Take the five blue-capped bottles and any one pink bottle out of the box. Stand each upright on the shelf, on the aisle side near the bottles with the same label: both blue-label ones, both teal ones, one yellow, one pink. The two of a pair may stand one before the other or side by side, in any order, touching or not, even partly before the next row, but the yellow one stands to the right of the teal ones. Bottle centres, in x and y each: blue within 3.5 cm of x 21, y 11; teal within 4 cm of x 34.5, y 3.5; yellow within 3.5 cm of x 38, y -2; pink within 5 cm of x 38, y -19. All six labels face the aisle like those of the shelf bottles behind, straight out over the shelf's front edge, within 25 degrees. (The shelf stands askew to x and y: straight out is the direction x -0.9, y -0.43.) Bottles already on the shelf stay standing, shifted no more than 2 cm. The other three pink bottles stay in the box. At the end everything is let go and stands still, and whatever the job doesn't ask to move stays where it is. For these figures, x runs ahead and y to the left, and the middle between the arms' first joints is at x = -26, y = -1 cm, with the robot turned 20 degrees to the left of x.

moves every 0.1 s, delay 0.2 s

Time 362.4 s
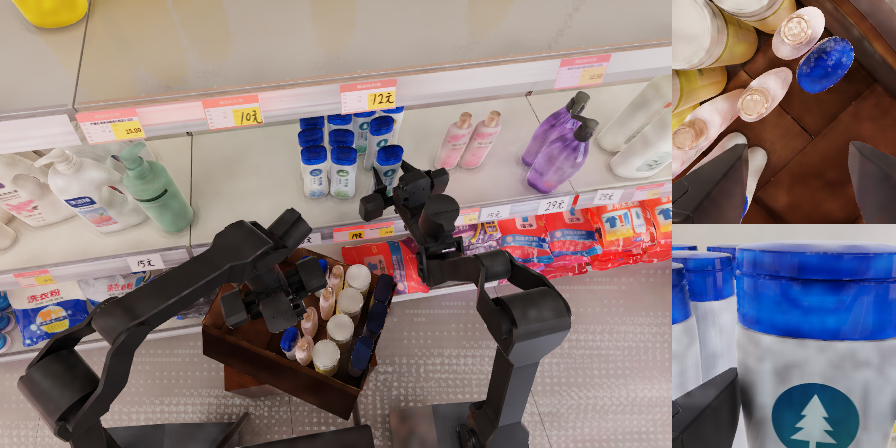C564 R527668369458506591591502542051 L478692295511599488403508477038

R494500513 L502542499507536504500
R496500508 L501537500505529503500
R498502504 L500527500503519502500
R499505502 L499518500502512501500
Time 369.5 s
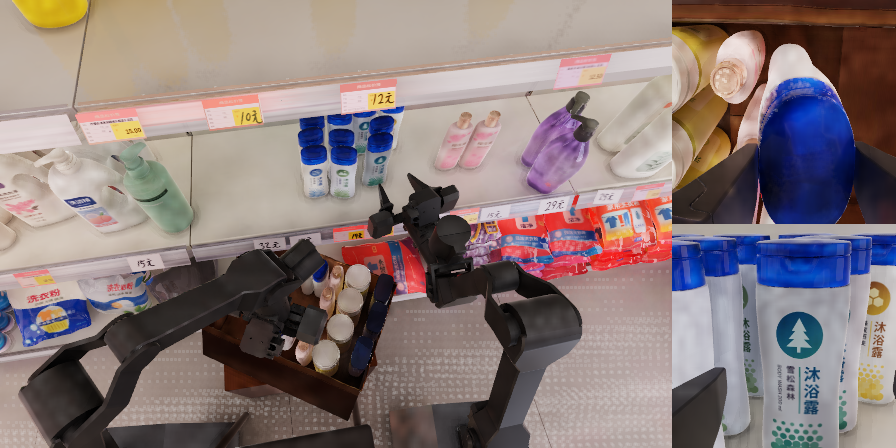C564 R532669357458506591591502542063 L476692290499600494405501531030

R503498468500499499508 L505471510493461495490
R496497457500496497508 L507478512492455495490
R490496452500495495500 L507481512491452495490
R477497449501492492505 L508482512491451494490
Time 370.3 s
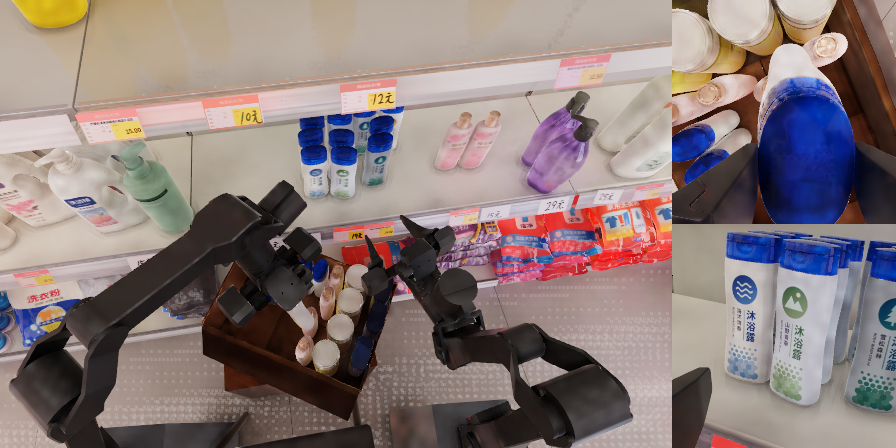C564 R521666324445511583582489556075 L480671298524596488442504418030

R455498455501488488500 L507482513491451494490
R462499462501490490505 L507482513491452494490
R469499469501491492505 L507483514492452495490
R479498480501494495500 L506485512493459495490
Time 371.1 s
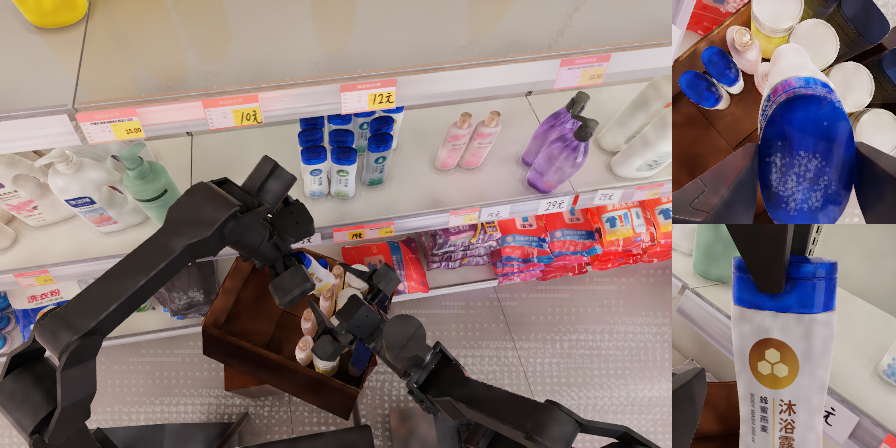C564 R497666300431523569563472572079 L485660306536593510555488417030

L501497501
hold
hold
hold
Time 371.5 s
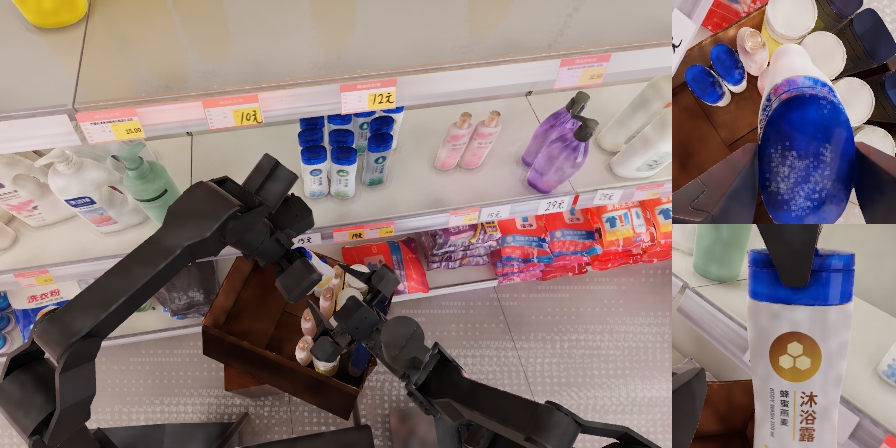C564 R497666300432523569564472572079 L485660307536593511559487420030

R496502503
R493503507
R487505514499499501496
R482506519
R481506519500500501494
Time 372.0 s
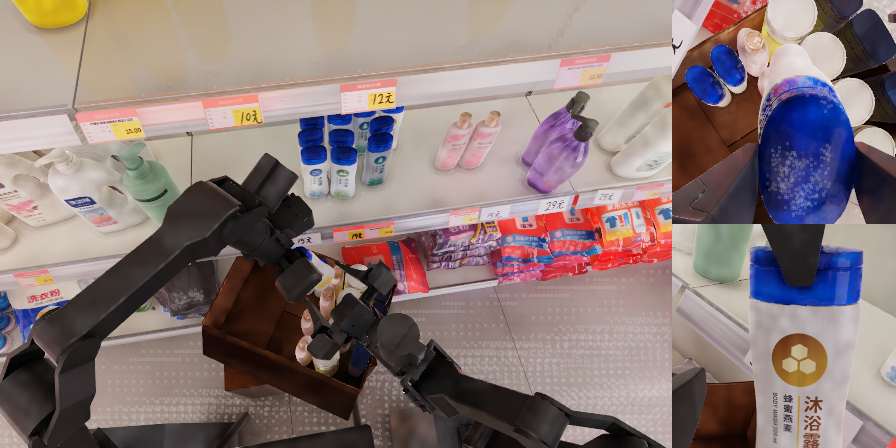C564 R495667303431523569563472572078 L486660307536593511559487420030

R482505517
R487503513
R491501509
R496501504500500500469
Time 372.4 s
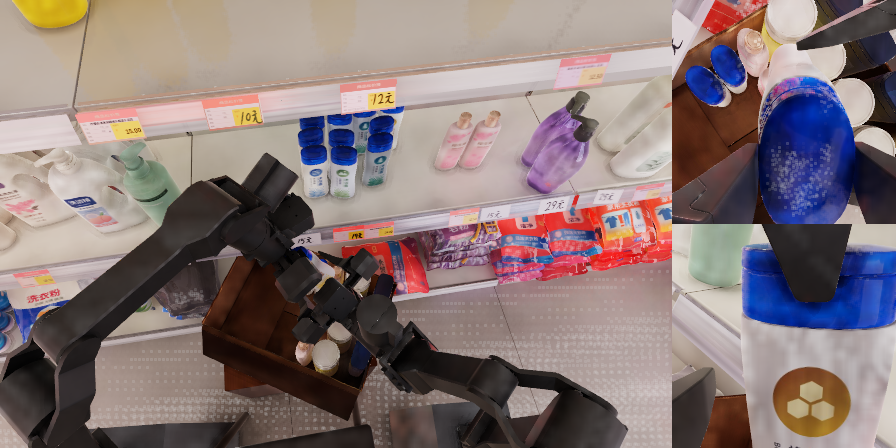C564 R488669309431523569563472573071 L486660307536593511559487420030

R499500502500500500469
R500499501500500501483
R501500501499500500489
R500499501500500500489
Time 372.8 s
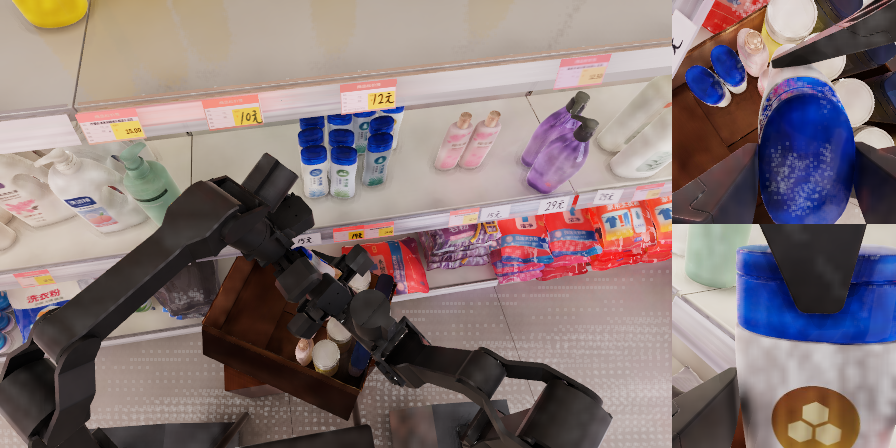C564 R487670310431523569563472573052 L486660307536593511559487420030

R500500501500500500489
hold
hold
L500500500500500500520
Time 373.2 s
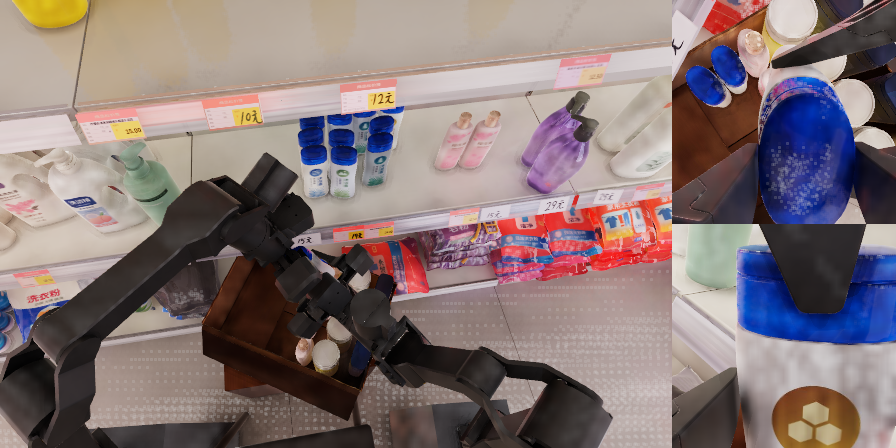C564 R487670310431523568563472573052 L486660307536593511559487420030

L500500500500500500520
L500500500500500500515
hold
hold
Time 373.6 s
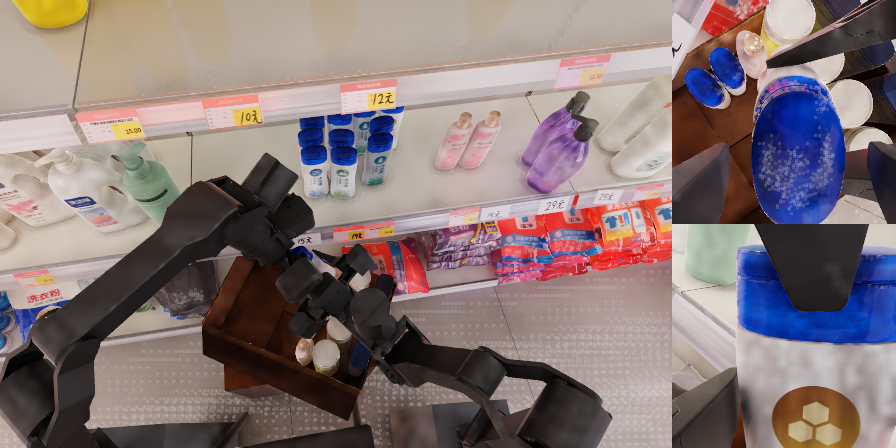C564 R487670310431524568563473573052 L486659307536593511558487420050

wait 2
R504499502 L497497499
R508498506 L494494497
R518497515500502502490 L487494492501505500500
R525496521500504503490 L481495487502510501500
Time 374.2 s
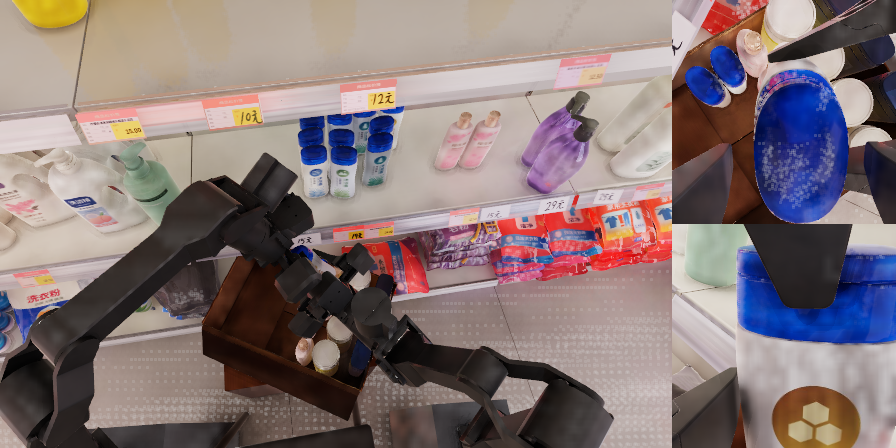C564 R488670312431523568563473573052 L485658306536593511559487420049

R537496530500506504490 L479502484503520503500
R544494537500508505490 L480508482504528504500
R551495543499510508490 L488520485506538504489
R552496545500512509490 L495527488508544505489
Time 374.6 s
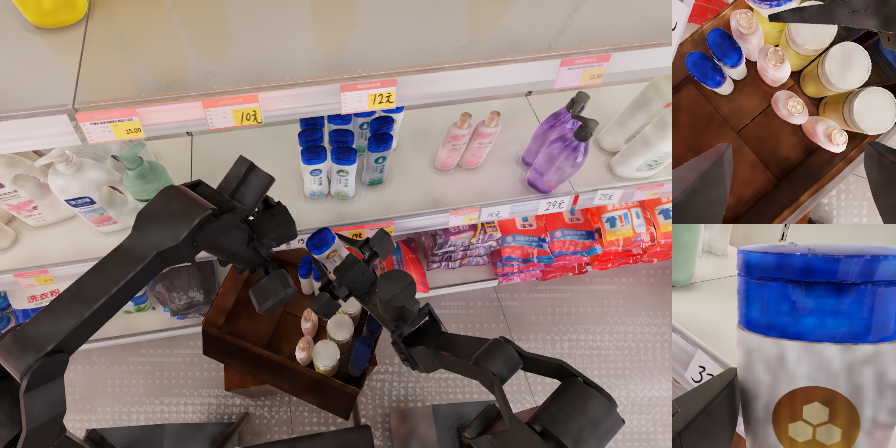C564 R502668323435519574570477568052 L477658300536593505537491407049

R553496545500513509490 L505532493509549506500
R552496545500513509490 L512533498508550506500
R551496545500512510490 L515532500508550506500
R551497546500512510490 L515532500509550506500
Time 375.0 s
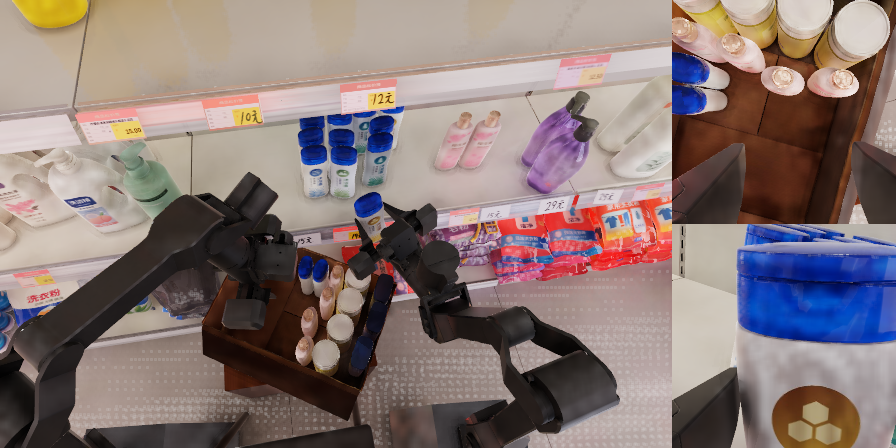C564 R523666341448513584583487554052 L477670298529595493472501404038

R545497546500511508490 L514533501509550506500
R539498546500510507490 L514533501509550506500
R524500545500508506490 L513535501508549506500
R514502544499506505490 L513537501508548505500
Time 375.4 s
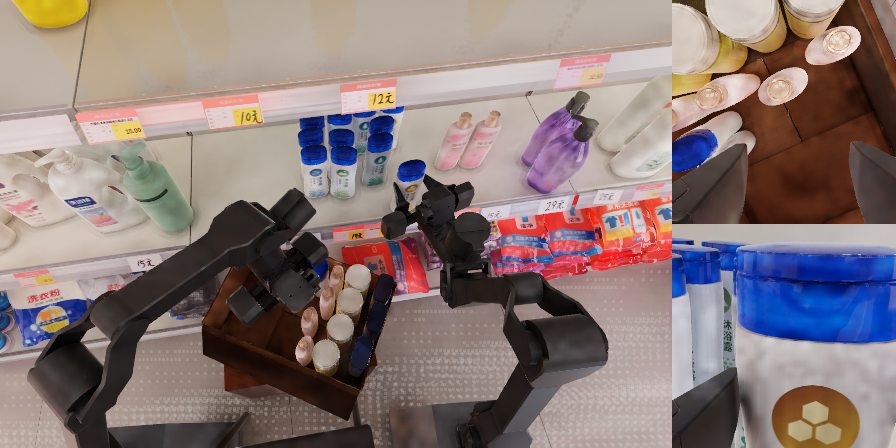C564 R541665360461507592592498540052 L482683299515598487416505446038

R501503541500503502490 L510541501508546505500
R495504538 L507545501508543505500
R493502529 L504541500506535504500
R493501523 L502538500505529504500
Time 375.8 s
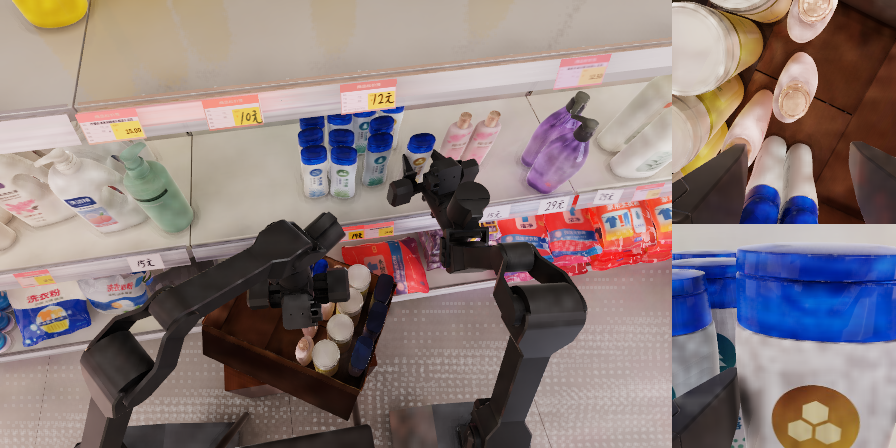C564 R543667376465506594594502535052 L487699300502600492400502508038

R496502514 L500526501503518503500
R497501509 L500518501502511502500
R498503504 L500508500501505500500
R499504501 L499503500
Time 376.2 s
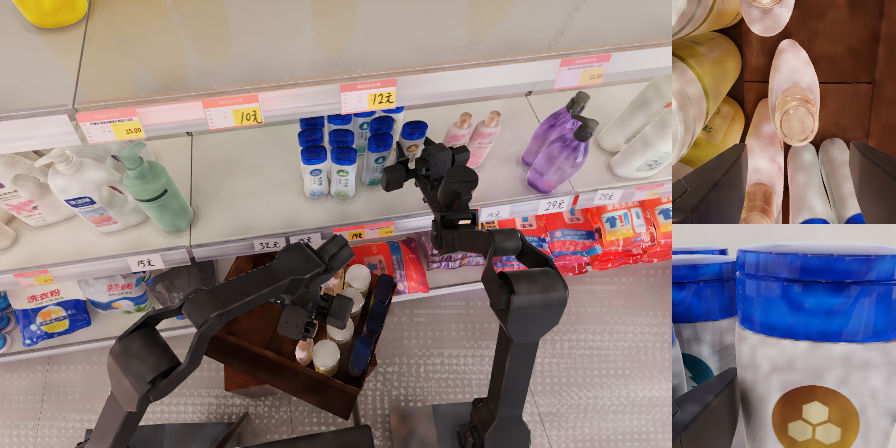C564 R541668383465506593594502535052 L488710300496600496407498536038

R500505500
R500505500
R501503500
hold
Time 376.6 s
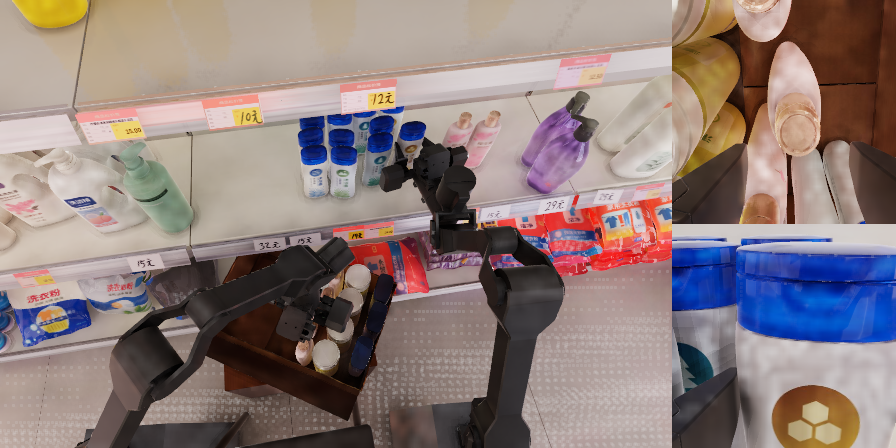C564 R541670383465506593594502535052 L488711300497600497408498538038

hold
R500502500
R500502500
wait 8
R500500500499500501514 L500503500
R500500500500500501514 L500506501
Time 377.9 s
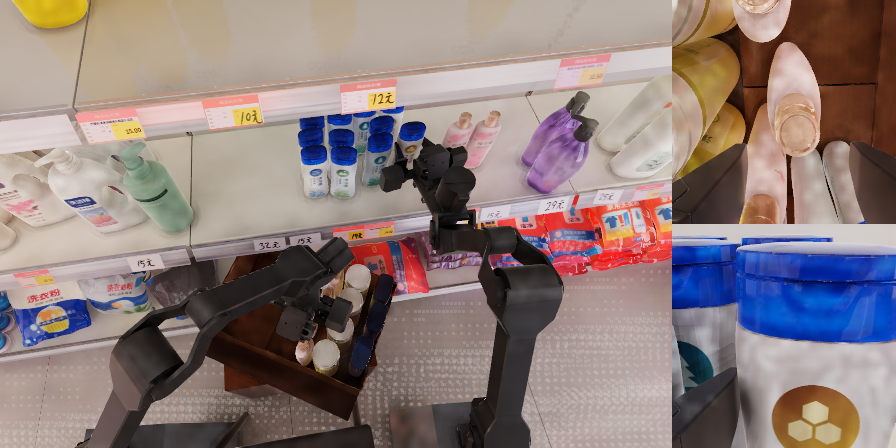C564 R541670383465506593594502535052 L488711300497600497408498538038

R500500500500500500511 L499509501500500501500
L499510501
R501500496 L499510501
R502499492 L500510500
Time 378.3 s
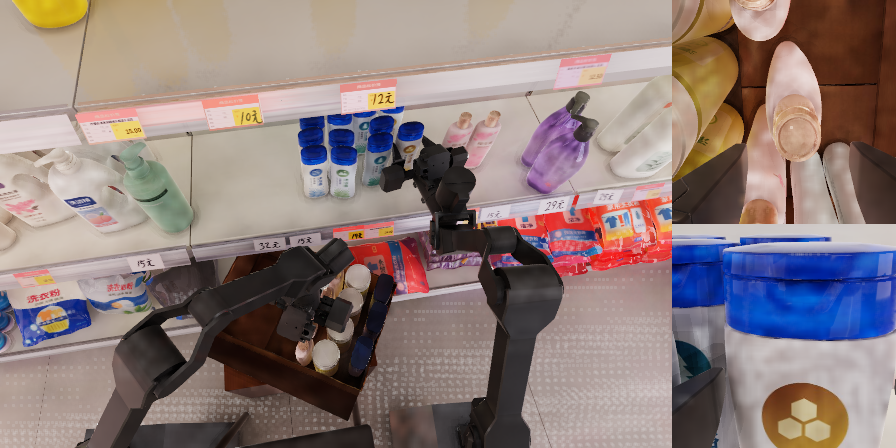C564 R541670383465506594594502535064 L488714300496600497408498538038

R502500494 L499508499
R502500495 L499507499
R503500493 L500509499
R503499494 L500507499
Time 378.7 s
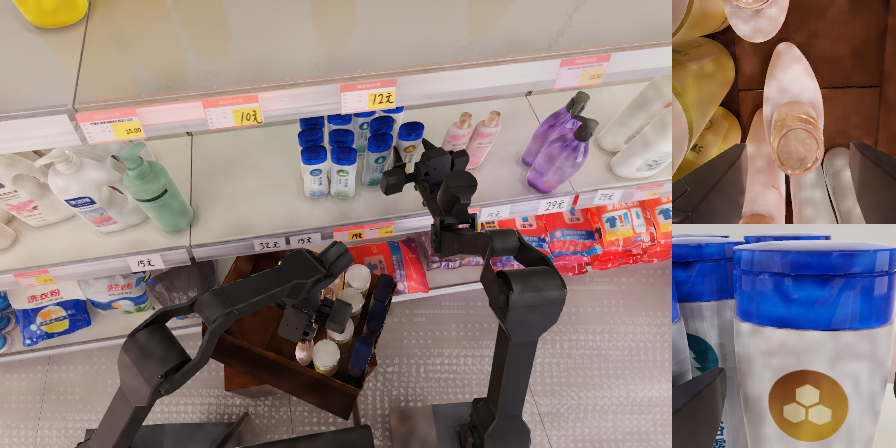C564 R541670381465506594594502535064 L488717300496600497408498538038

R502500494 L499507500
R502500492 L499509500
R502499495 L499507500
R502499495 L499507499
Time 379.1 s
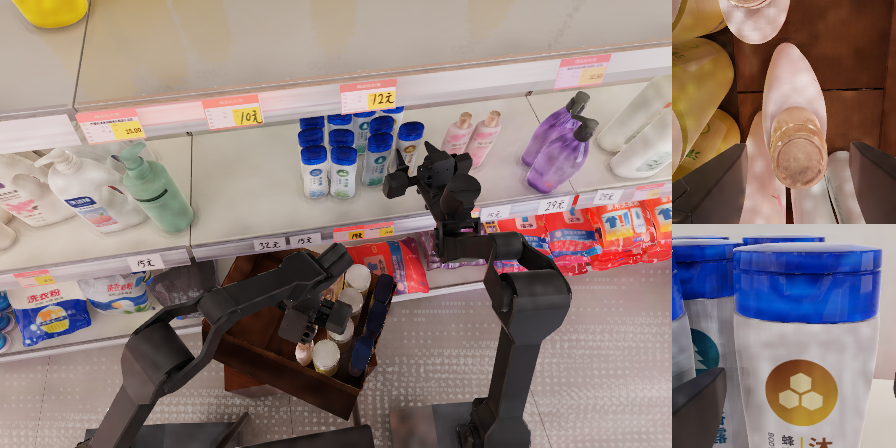C564 R542670378466506594594502534064 L488720300496600497408498538038

R503499492 L500508500
R502500494 L499507499
R502500494 L500502500
R503500493
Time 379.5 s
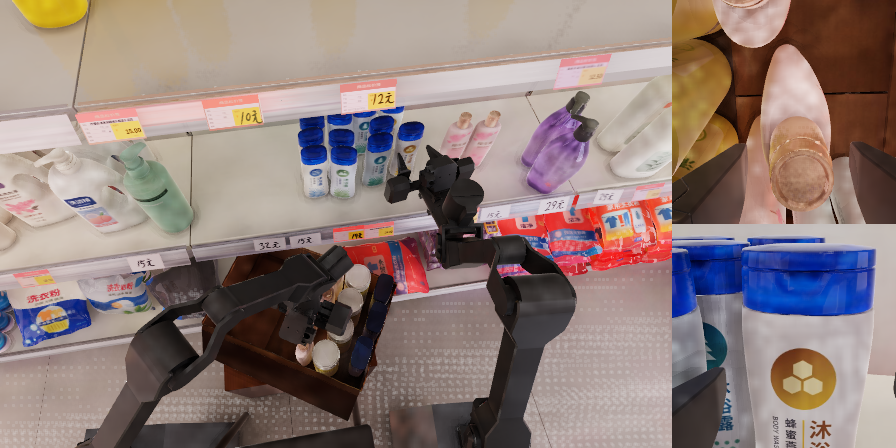C564 R543669376466506594594502534064 L488722300496600497408498538038

R502500494
R503499494 L499501500500499500472
R503499493 L499501500500499500472
R502500495 L500501499500500500486
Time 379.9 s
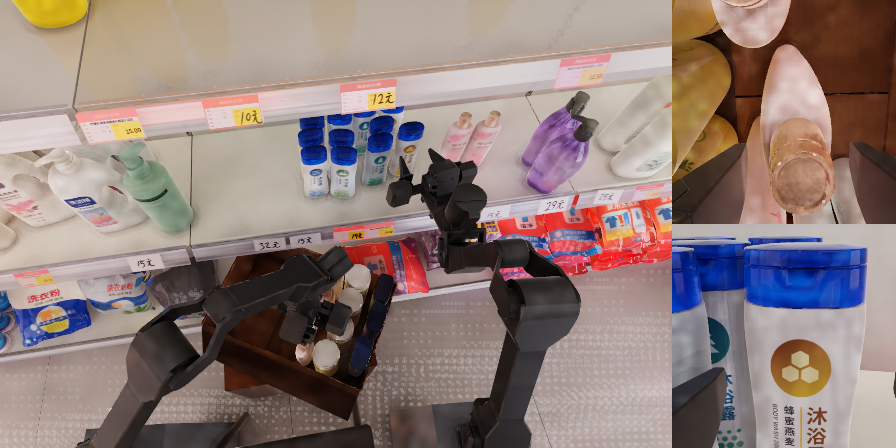C564 R544669373466506594594502534064 L488722300496600497407498538025

R502500494 L499501499500500501493
R502500492 L499501500500500501493
R502500494 L499501500500500500493
hold
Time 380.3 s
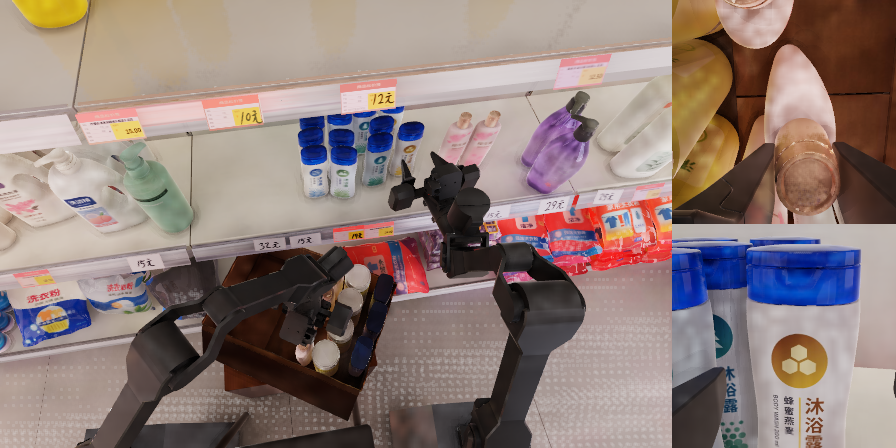C564 R545669370465506594594502534064 L488722300496600497407498538017

hold
hold
hold
L500495500
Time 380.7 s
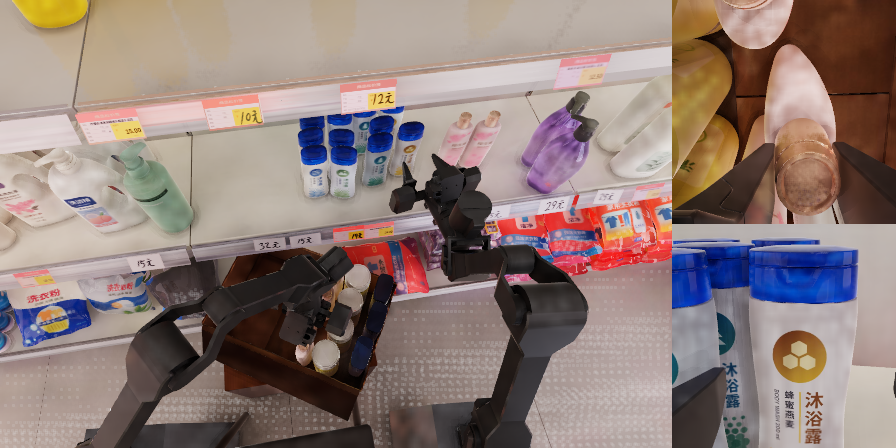C564 R545669370465506594594502534064 L488722300496600497407498538017

L499491501
L499478502
L500466502
R501500495 L500450503
R503500489 L499441502500499499490
R505498477500500500505 L500435502500495499490
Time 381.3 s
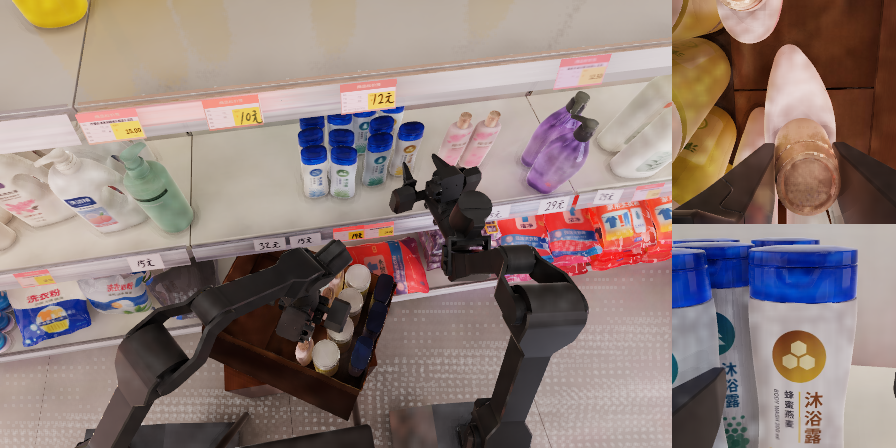C564 R545669369465506594594502534064 L487711301495600497407497537017

R507498468500500500505 L500437502499492498504
R505498456500499499508 L500445502497483497500
R503498449501499499505 L500452502497477496500
R492498447501497497506 L500464504495467496500
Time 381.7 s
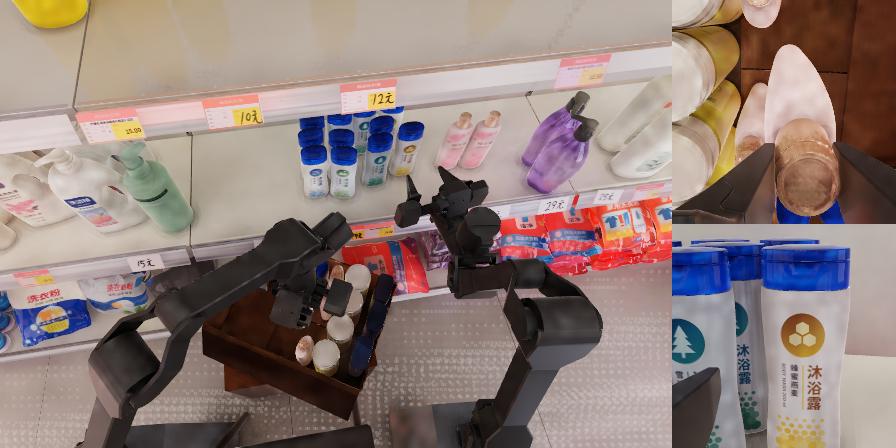C564 R548668357465506594594502535069 L486687302497600494404498527017

R483498449501496495500 L500472504494461495490
R469499453501494493500 L501479504492455494490
R462500456501494493500 L500482505492452493504
R455501458501493492500 L501482505492451493500
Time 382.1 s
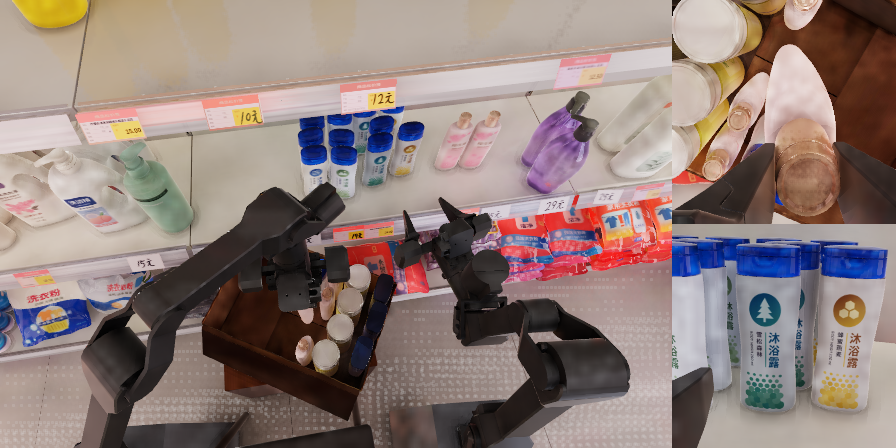C564 R543667338461506592592497540074 L485677303504599488402502482017

R451501459501493491500 L501483504492451493500
R448502459501492490505 L501483506492451494500
R449502460501492490505 L501483505492451494490
R450501461501492491500 L500483505492451493490
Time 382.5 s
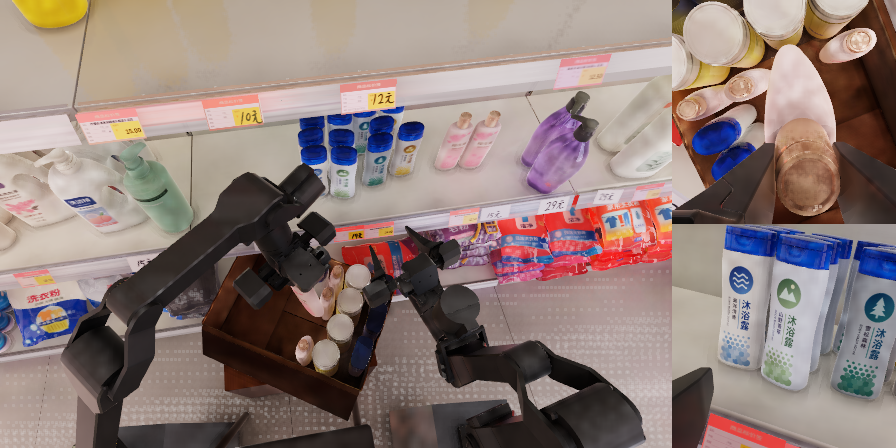C564 R522667319451511587585484550075 L485670304522597488443502418017

R451502462501493491500 L500483505493451493504
R459501469501494493500 L500483506493452493500
R467501474501495494500 L500483505492453494500
R478500484501497496500 L500486504493460495500
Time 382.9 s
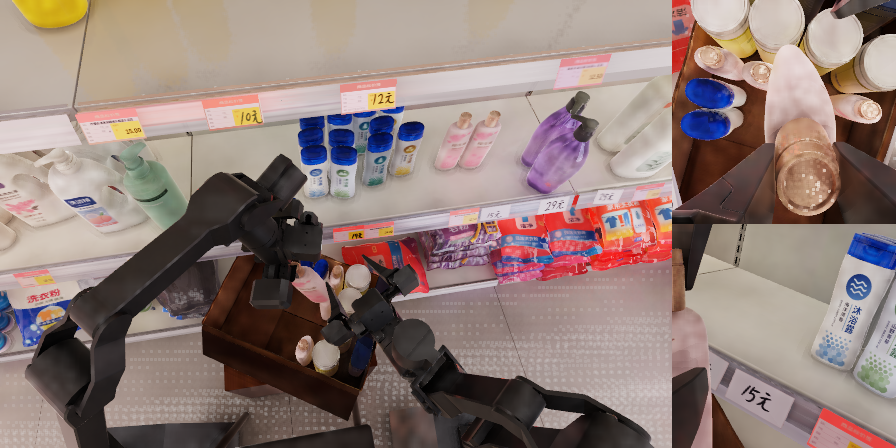C564 R503668304444516581576472558078 L485665305533594499509495401017

R485499489501498497500 L500488504495466495490
R494499496 L500491503497477496490
R498500499 L501492502498486497504
L501494501500494499500
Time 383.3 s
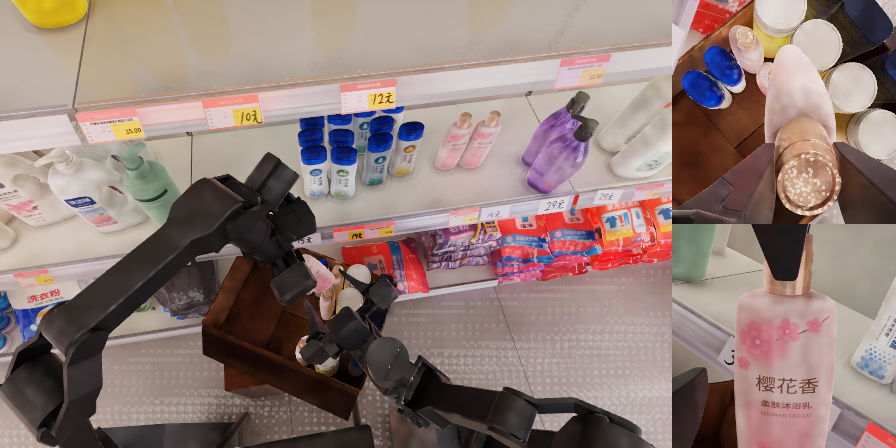C564 R496668299441518579572469561078 L485661307536593509555487418017

L501496500
L501497500
L501497500501501499490
L501496500
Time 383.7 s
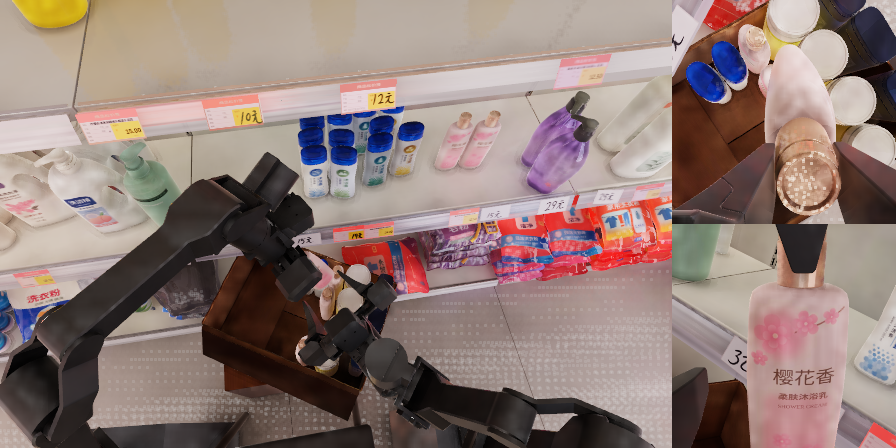C564 R496668299441518579573469561078 L485660307535593510559487421017

L501497499500500499504
L501498500
L500498500
hold
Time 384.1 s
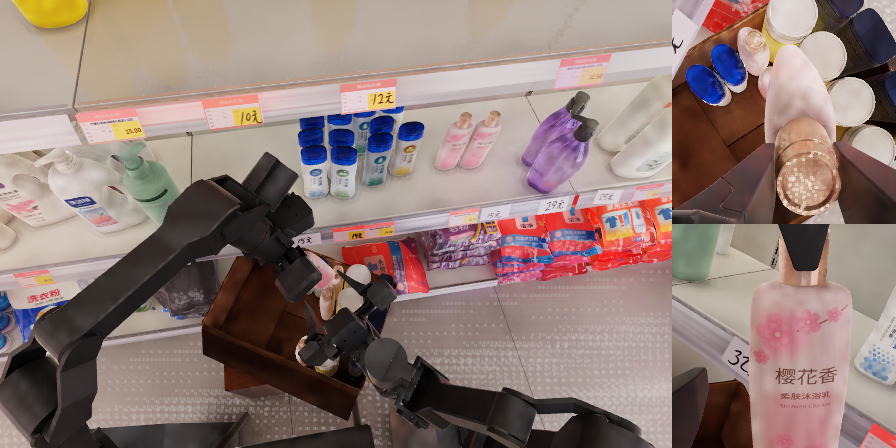C564 R496668299441518579573469561078 L486660307536593511559486420017

L500500500500500500490
L500500500500500500504
hold
hold
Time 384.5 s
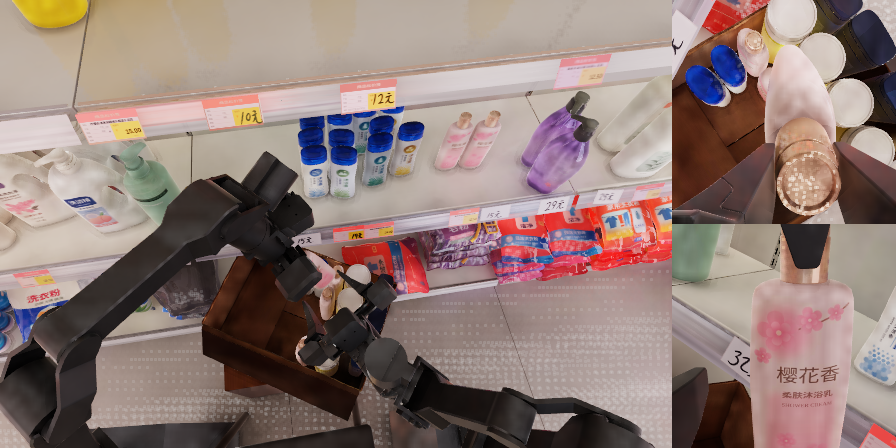C564 R496668299441518579573469561078 L485659307536593511559486420017

R497502503
R495503508499501501500 L500500500500500500490
R489504515
R484505520 L500501500500500500504
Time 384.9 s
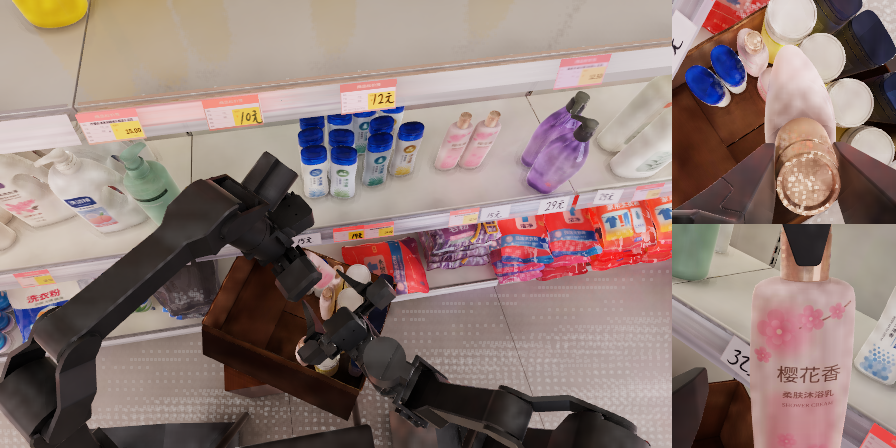C564 R496668301442518580573468560078 L486659307536593511559486420017

R484505522499500501494
R485504520499500501494
R490503514 L500499500500500500490
R493501509
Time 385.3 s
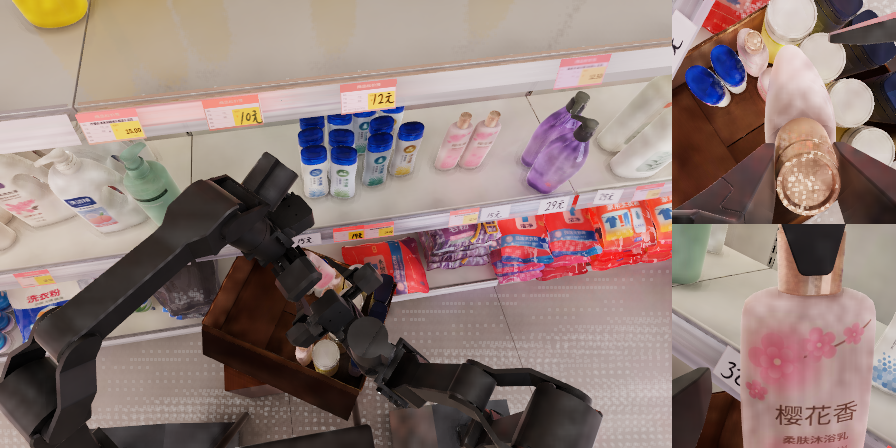C564 R490670309442518580574470560068 L486660307536593511559486420017

R497501504500500500469 L500500500500500500504
R498500501500500500469
R500501500500500500483
R500500501500500500490
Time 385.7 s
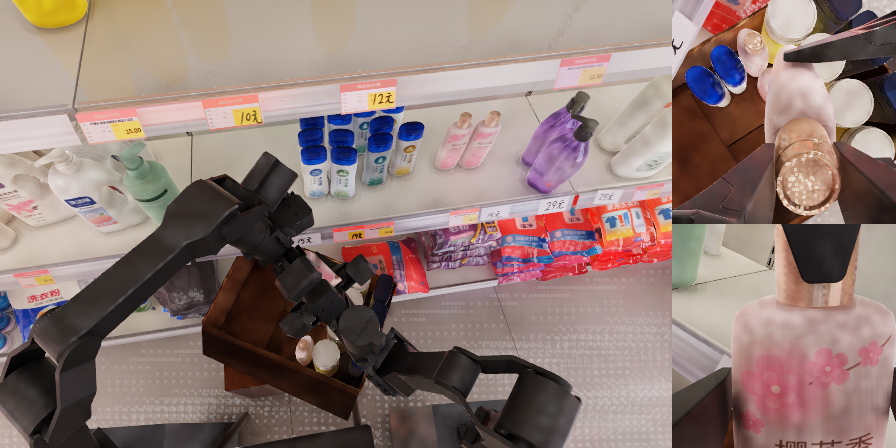C564 R488671311442518579574470561051 L486659307536593511559486420017

R501501501500500500490 L500500500500500500490
R500499500500500500490
L499500500500500500504
hold
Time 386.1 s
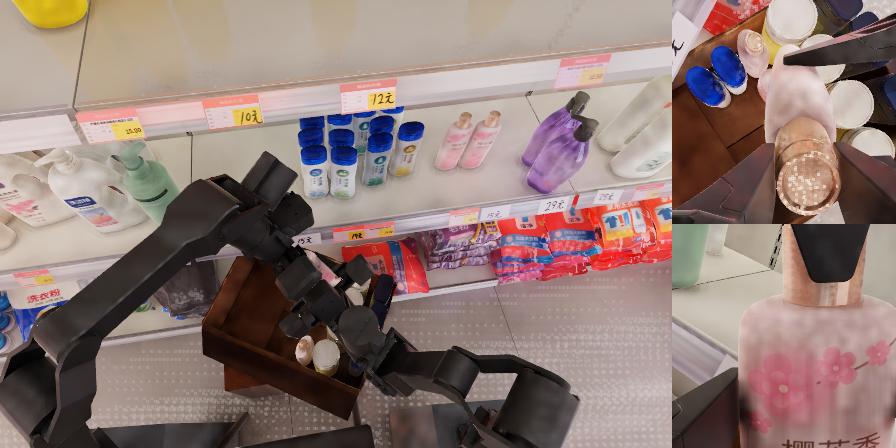C564 R488671311442518579574470561051 L486659307536593511559486420017

L500500500500500500520
L500500500500500500520
L500500500500500500513
hold
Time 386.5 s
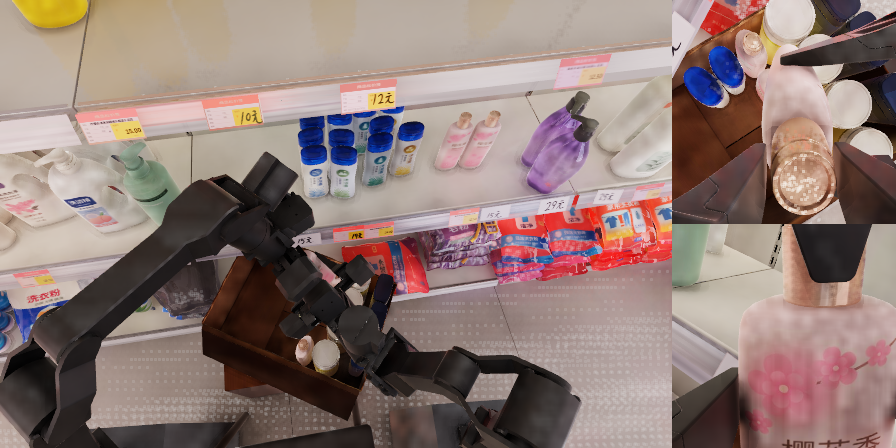C564 R488671311442519579574470561051 L486659307536592511559486420039

hold
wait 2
R504499503 L497496499
R508498506 L495494497
R518497512500501501490 L487491493501504502500
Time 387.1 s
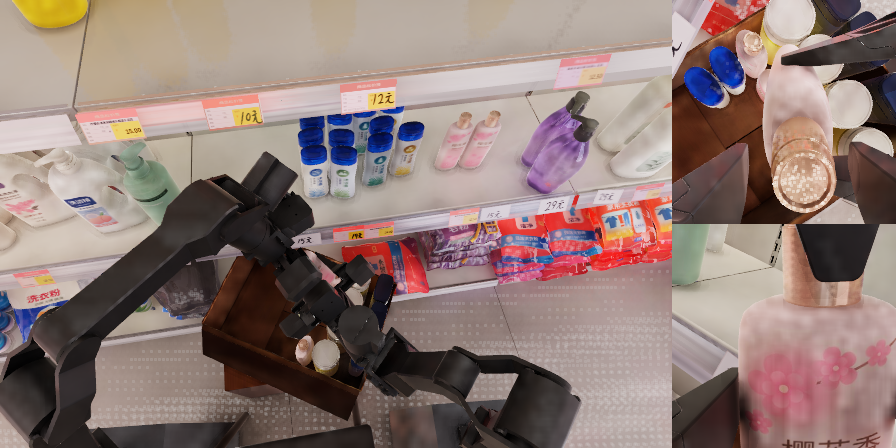C564 R488671311442519580574470560051 L485659307536593511559486420037

R525497515500502502490 L481491489502507503500
R538495521500504503490 L478498486505515506500
R547494525500506504490 L477504487508521509500
R556494527500508506490 L483515493511532513500
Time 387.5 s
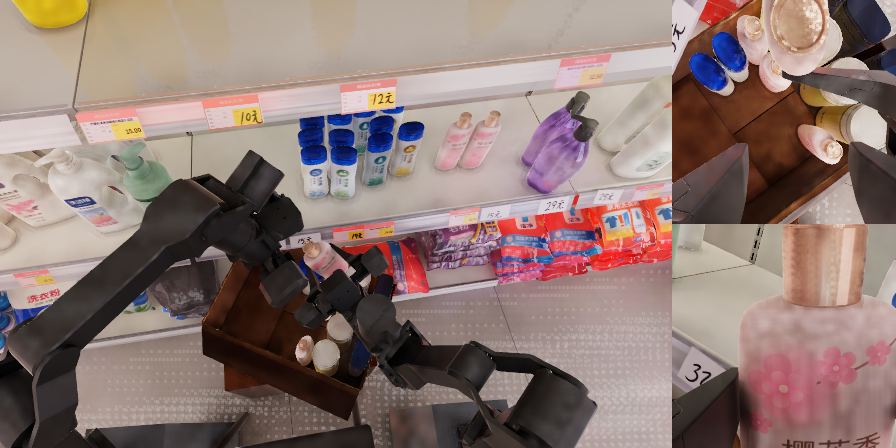C564 R498670317445517581577472558051 L479655303534593510551490415037

R559495526501509507490 L489522499513538516500
R560495526500509507490 L499528508514543518500
R561495527500510507490 L506530515514545519500
R560496526500510507490 L509530518515545519500
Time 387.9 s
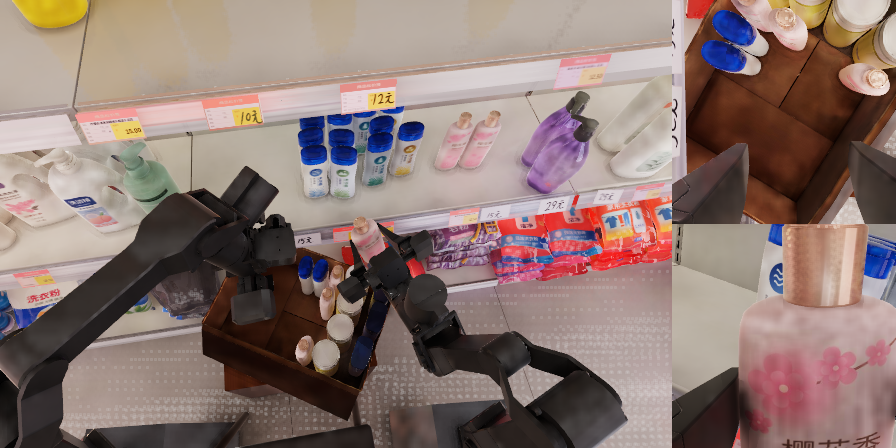C564 R521667329454512588585479548051 L473663302521597511502511401037

R561494526501510507490 L510529519516546518500
R561494526501510507490 L510529519515546519500
R561495527500510507490 L510529520515546519500
R559495527500510507490 L510530519515544518500
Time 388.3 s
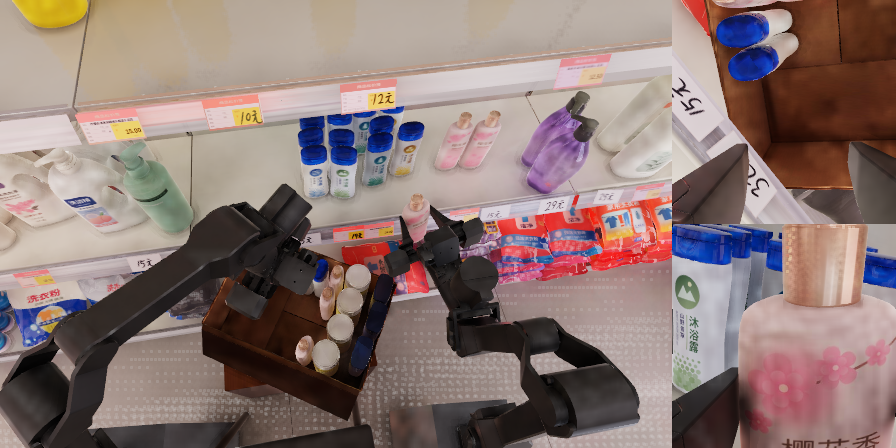C564 R546666339466508594593489535051 L477675311507597522438521425037

R557495528501509507490 L510531519514543517500
R550497529500508506490 L509535517512537515500
R543497532500508505490 L507539516511531514500
R529499535500505504490 L505545513508522509500
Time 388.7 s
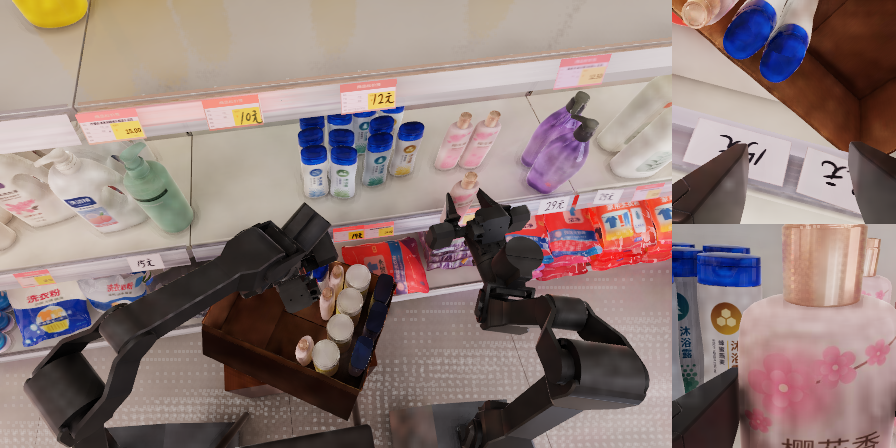C564 R569664351479506598598498521051 L481687319503593537403512478037

R519502537500504503490 L503548511505516506500
R508504537 L501544508502508503500
R501503535 L500540506501504502500
R498503528 L500528503
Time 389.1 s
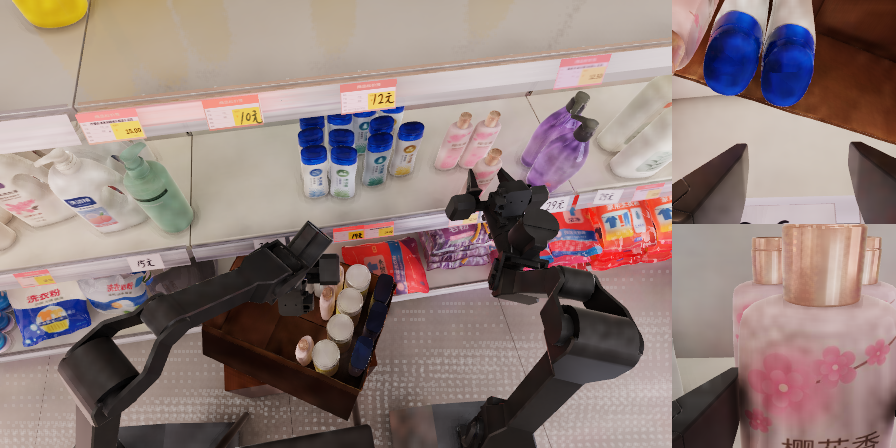C564 R578665365485506599599502515051 L482705323504590543400503502037

R497502522 L499519502
R498501514 L500508501
R499500508 L501503500
R500503503
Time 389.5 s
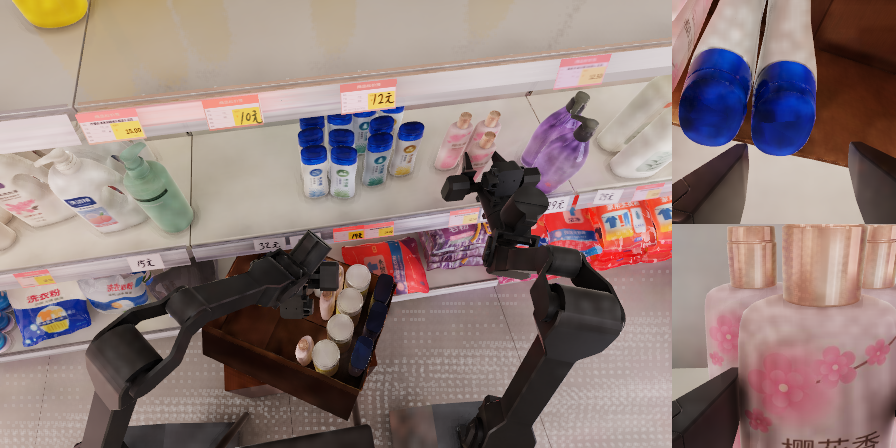C564 R577667374485506599599502515051 L482713324504590543400503503037

R500506501
R500506500
R500504500
R500502500
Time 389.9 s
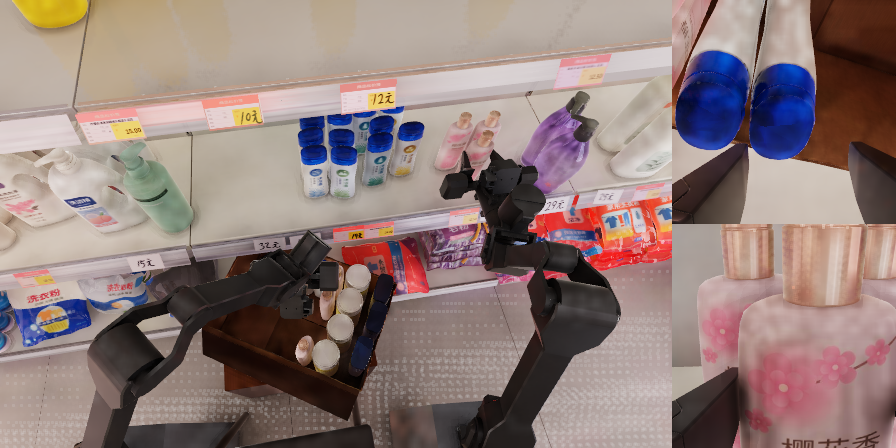C564 R577668375485506599599502515051 L482713324504590543400503503037

hold
hold
hold
hold
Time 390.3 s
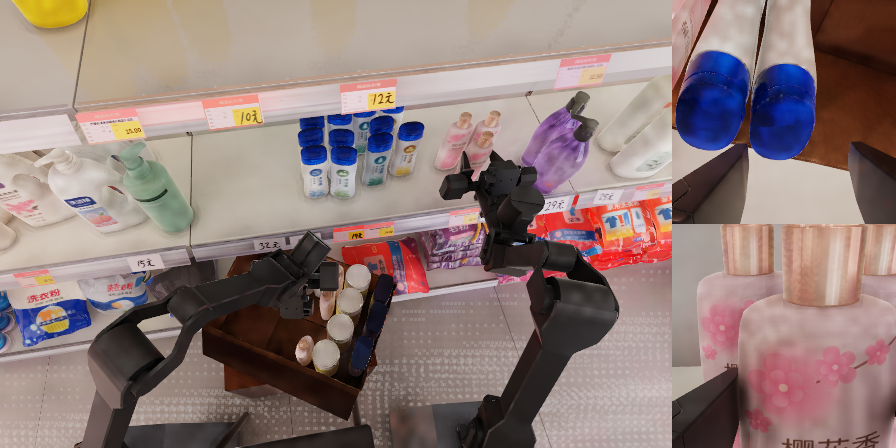C564 R577668375485505599599502515051 L482713324504590543400503503037

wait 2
R500501500500500500516 L499502500500499500500
R499501500500500500516 L500504501499498500500
R500501500500500500512 L500508500
L501509501
R500500496 L500511500
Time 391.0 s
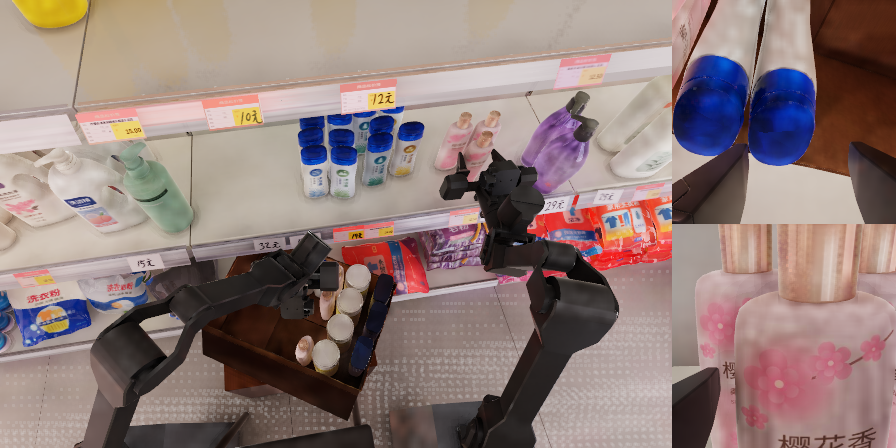C564 R577669375485505599599502515066 L482715324503591542400503501037

R501499492 L500510500
R500499494 L499506499
R501499494 L499506499
R501500492 L500508500
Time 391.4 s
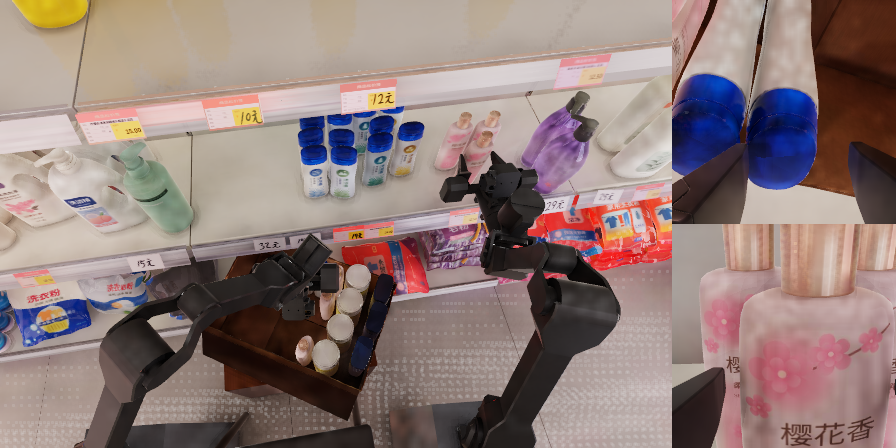C564 R577669374485505599599502515065 L482718324503591542400503501037

R501499494 L500506500
R501498494 L500506500
R501499492 L500508500
R500500494 L500507500
